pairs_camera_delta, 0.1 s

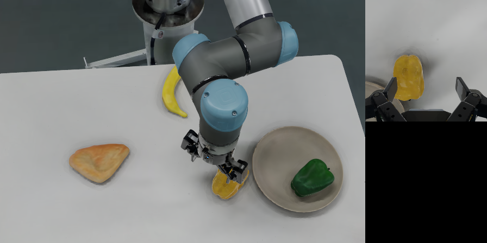R 66 108 936, -1 47 89, -83 -50 26, 89. Camera 970, 1 -46 -89

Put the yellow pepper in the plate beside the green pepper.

position x=+51 y=+0 z=-2 rotation rx=+0.1 ry=-2.5 rz=-4.1
